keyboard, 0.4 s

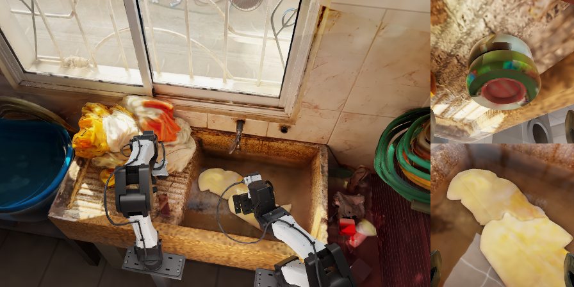R 122 1138 594, -20 66 72, 96 -1 27, 97. L -289 1159 636, -35 93 -14, 50 5 -87, 98. Camera 1414, 0 81 58, 100 0 0

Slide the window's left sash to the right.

L> d2 r7 w4 i2 q2 l2
